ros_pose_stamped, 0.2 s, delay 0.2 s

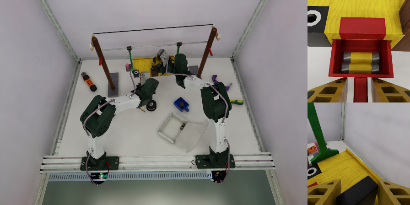R 527 7 209, 56 82 -12, 83 -55 14, 37. L 437 61 113, 85 7 -51, 10 -100 2, 25. Camera -172 10 950, 50 0 -87, -1 -100 -1
right_pose: {position: {x: 0.5270, y: 0.0072, z: 0.2095}, orientation: {x: -0.634, y: -0.396, z: -0.609, w: 0.266}}
right_gripper: {position: 0.0370}
left_pose: {position: {x: 0.4373, y: 0.0613, z: 0.1129}, orientation: {x: -0.869, y: -0.045, z: -0.492, w: 0.017}}
left_gripper: {position: 0.0245}

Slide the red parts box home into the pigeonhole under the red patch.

right_pose: {position: {x: 0.5172, y: 0.0149, z: 0.2017}, orientation: {x: -0.635, y: -0.405, z: -0.591, w: 0.287}}
right_gripper: {position: 0.0003}
left_pose: {position: {x: 0.4666, y: 0.0648, z: 0.1300}, orientation: {x: -0.862, y: -0.053, z: -0.503, w: 0.018}}
left_gripper: {position: 0.0243}
